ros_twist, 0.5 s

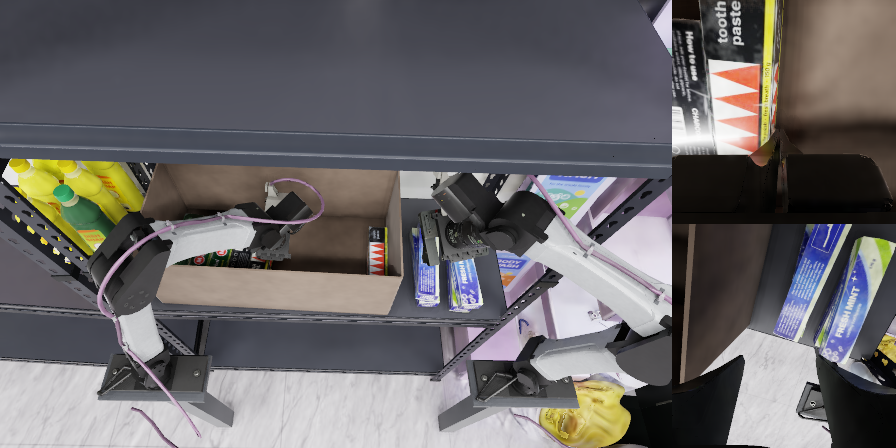R 198 -197 211, 45 20 -87, 26 -96 -9, 68. L 282 166 37, 47 7 -88, -2 -100 -9, 0. Camera -199 16 948, 53 0 -85, 1 -100 1

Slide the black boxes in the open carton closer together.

right_twist: {linear: {x: 0.088, y: -0.008, z: -0.153}, angular: {x: -0.13, y: 0.09, z: -0.40}}
right_gripper: {position: 0.068}
left_twist: {linear: {x: -0.020, y: -0.020, z: 0.217}, angular: {x: -0.21, y: -0.04, z: -0.02}}
left_gripper: {position: 0.000}
